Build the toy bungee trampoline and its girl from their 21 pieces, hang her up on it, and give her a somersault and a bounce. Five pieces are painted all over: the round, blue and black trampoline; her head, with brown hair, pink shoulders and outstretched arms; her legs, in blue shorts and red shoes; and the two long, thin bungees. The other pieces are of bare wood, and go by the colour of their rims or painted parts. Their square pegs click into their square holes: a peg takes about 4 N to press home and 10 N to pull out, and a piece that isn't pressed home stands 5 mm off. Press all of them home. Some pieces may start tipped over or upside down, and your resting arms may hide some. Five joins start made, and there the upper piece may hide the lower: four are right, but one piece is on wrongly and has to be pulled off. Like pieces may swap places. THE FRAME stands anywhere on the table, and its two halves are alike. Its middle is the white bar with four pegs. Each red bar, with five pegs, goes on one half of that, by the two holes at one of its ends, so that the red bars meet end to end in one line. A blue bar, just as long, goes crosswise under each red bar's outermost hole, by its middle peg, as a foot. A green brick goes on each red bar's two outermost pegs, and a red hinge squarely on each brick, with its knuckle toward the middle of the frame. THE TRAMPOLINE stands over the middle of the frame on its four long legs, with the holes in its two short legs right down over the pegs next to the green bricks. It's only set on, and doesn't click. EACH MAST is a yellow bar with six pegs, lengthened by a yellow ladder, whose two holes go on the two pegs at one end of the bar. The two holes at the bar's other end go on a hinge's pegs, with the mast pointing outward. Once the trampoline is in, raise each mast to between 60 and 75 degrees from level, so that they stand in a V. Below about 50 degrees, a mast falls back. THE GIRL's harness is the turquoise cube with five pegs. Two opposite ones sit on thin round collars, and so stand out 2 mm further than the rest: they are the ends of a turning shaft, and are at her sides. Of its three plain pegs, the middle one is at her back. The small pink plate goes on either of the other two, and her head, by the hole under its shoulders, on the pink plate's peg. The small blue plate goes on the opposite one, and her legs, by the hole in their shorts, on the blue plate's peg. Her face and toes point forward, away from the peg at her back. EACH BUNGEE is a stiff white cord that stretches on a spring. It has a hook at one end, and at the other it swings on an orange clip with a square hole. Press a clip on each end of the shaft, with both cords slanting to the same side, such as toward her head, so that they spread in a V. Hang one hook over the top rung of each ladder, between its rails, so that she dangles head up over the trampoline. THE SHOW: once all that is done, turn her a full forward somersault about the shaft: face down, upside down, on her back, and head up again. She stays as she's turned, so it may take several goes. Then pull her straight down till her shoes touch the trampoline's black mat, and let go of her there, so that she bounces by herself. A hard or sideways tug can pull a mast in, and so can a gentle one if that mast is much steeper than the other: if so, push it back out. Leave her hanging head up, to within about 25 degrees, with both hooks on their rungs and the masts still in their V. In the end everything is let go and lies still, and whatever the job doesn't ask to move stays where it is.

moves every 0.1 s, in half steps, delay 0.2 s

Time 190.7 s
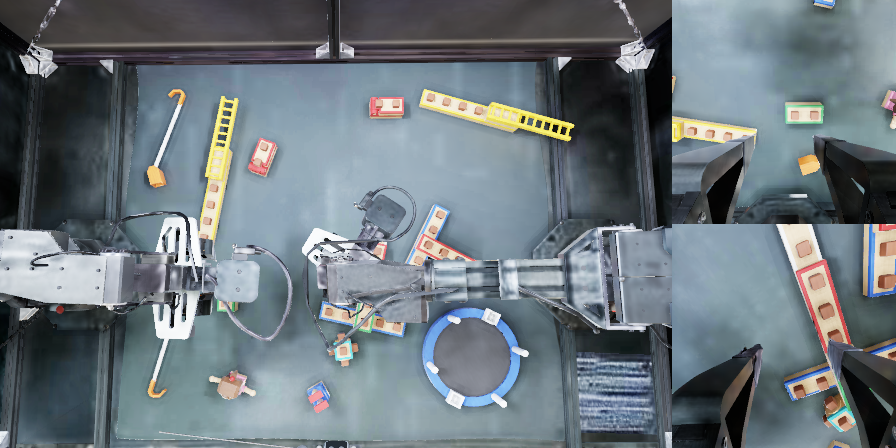C583 R506685260511598515582499443047 L452662252517599500502500600043

R495508578496530505500
R496508574496528505500
R498510578496528505506
R500512582495530504506
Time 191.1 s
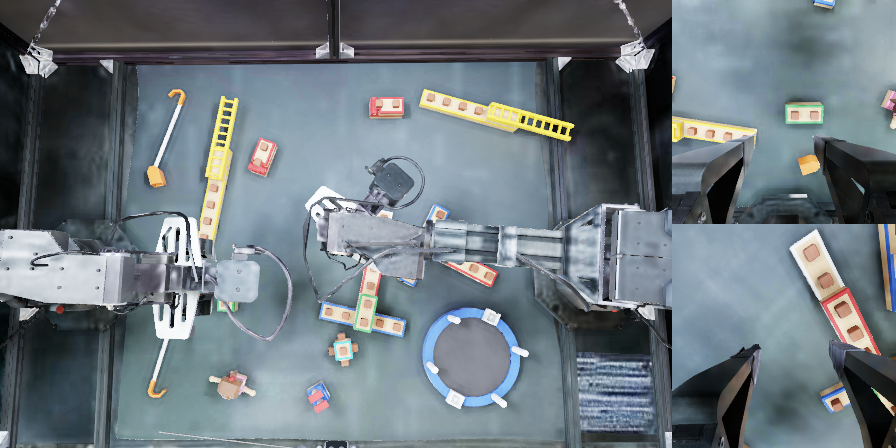C583 R506684273510599511571501430048 L452662252517599500502500600043

R502512576496528502500
R505512578498530503500
R508512580496530505500
R509514576496528505500
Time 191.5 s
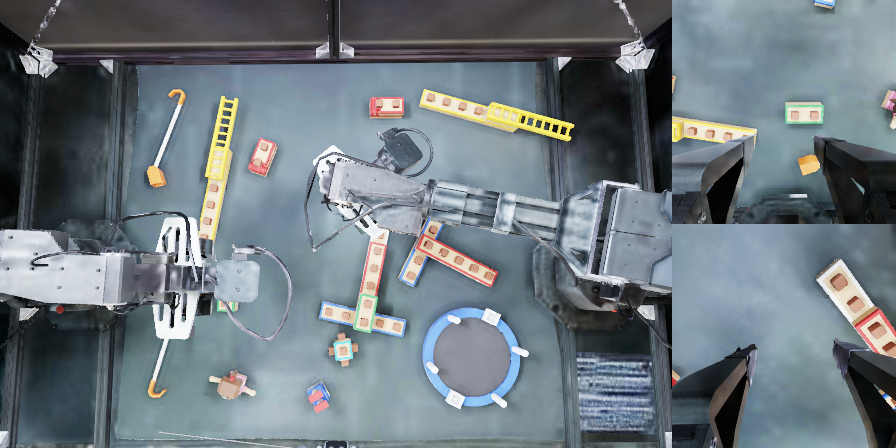C583 R507686285510599508559501419054 L452662252517599500502500600043

R511514580496530505505
R516516581496530505505
R516516576496528505500
R520516579499528504500
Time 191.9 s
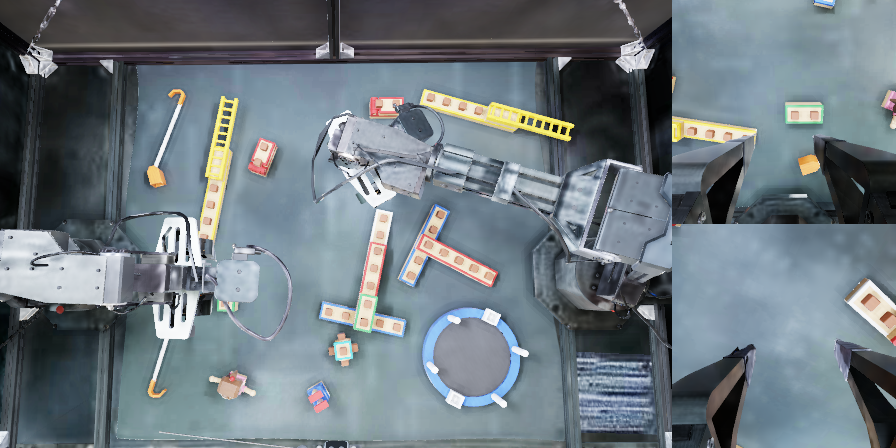C583 R509687298508600505544501410057 L452662252517599500502500600043

R523518581498530506500
R521518577496528505500
R527520579496530505500
R528522577498530503500
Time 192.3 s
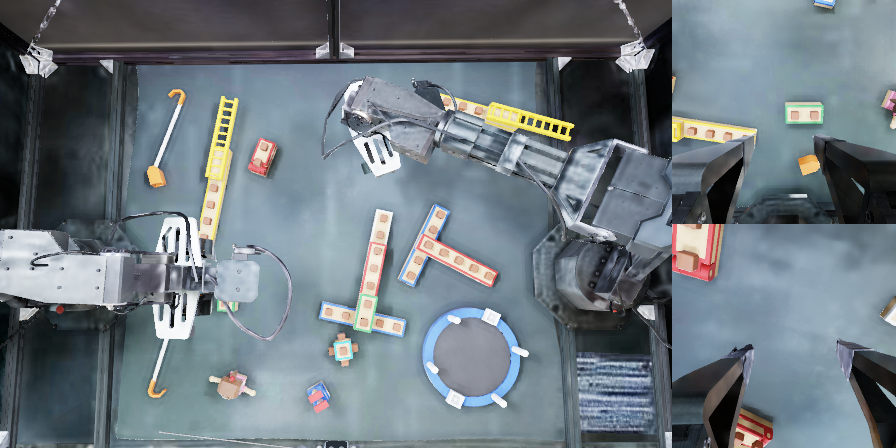C583 R513689308506600503531501405058 L452662252517599500502500600043

R527522572499528504500
R518516553499518504500
R517518542499514504500
R514520535498514503500
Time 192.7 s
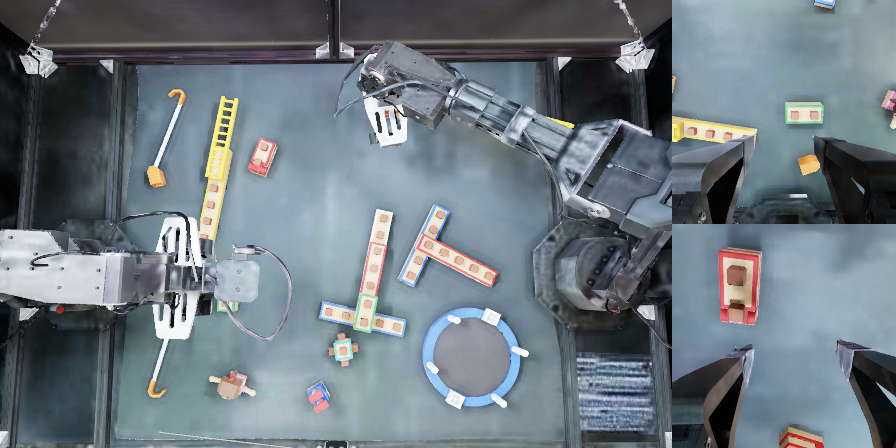C583 R518692320505600501514500401058 L452662252517599500502500600043

R517524535497514500500
R519524531497512500500
R514520525499510502500
R512518521499510502500
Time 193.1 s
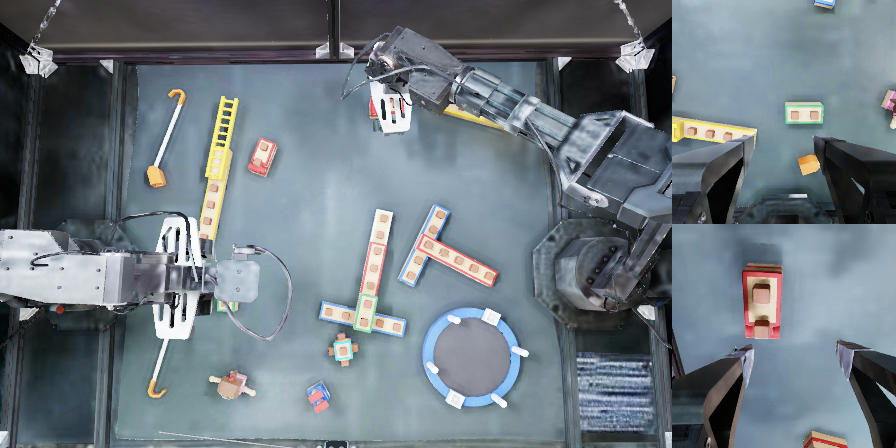C583 R520694326502600501507501400058 L452662252517599500502500600043

R511520518497508500500
R514520518497508498500
R513518519498508499500
R511516518498508499500
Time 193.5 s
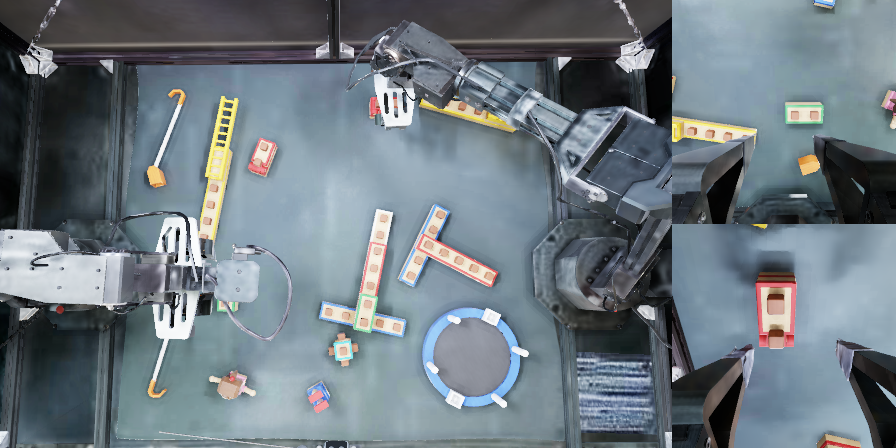C583 R522696329501600501503501400058 L452662252517599500502500600043

R509512514
R507510510
R506510509
R505510506
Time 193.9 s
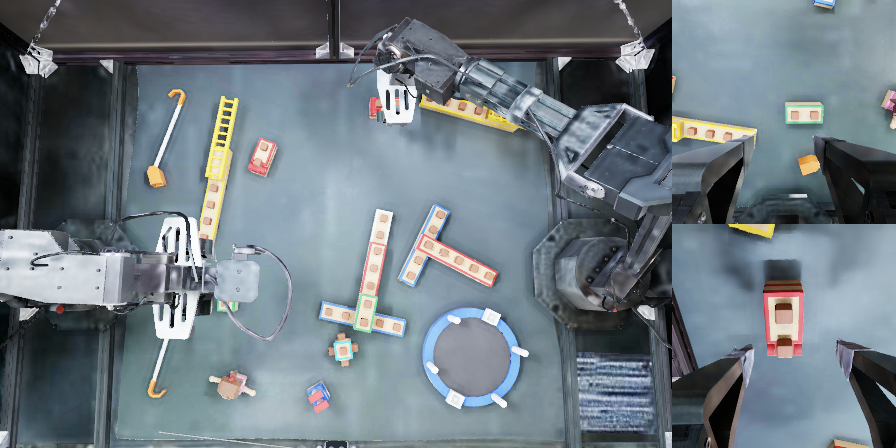C583 R523697331502600501500501400058 L452662252517599500502500600043

R504508508
R505508506
R505510506
R504508508
R505508506
R505510506
R506526512
R508542516497502500500
R510548517
R511538513
R509534509
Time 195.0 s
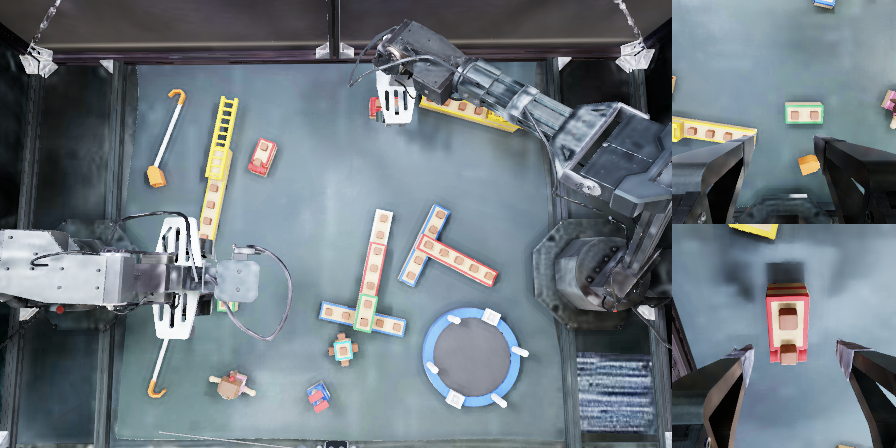C583 R523700332501600501499501400058 L452662252517599500502500600043

R506532505
R508532506
R508530506
R508528506
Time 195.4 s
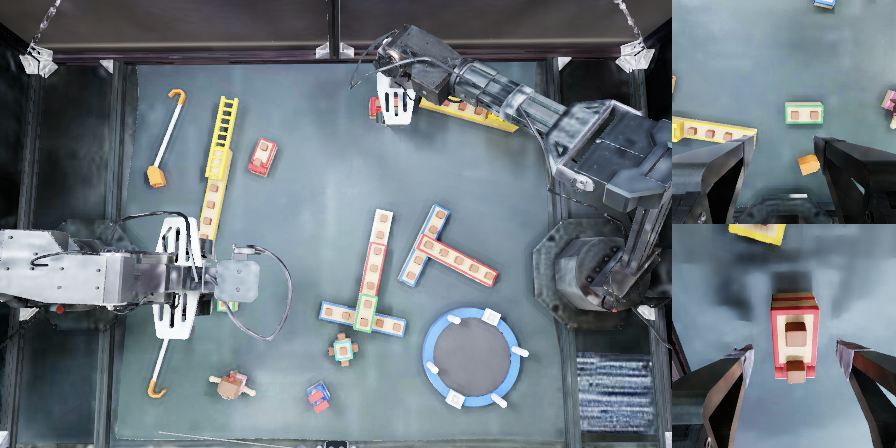C583 R523704333501600501499501400058 L452662252517599500502500600043

R506528505
R506526505
R509522504
R506516505
